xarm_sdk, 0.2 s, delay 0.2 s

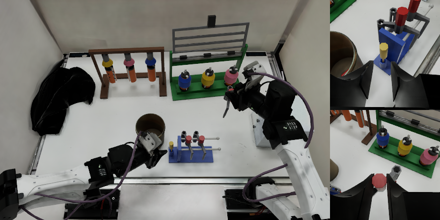R 300 -201 296, 82 51 -25, 53 -85 2, 20. L 154 39 148, 58 -78 -24, -80 -60 0, 32. Camera -178 14 954, 52 1 -85, 0 -100 -2
right.set_servo_cartesian([300.0, -201.0, 295.6, 175.7, -75.4, 36.3])
right.set_gripper_position(202)
left.set_servo_cartesian([154.1, 39.1, 148.4, 180.0, -76.2, -53.3])
left.set_gripper_position(321)

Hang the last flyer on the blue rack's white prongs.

right.set_servo_cartesian([229.8, -168.2, 280.0, 174.6, -74.8, 58.5])
right.set_gripper_position(71)
left.set_servo_cartesian([154.2, 39.2, 148.4, 180.2, -76.1, -53.4])
left.set_gripper_position(322)
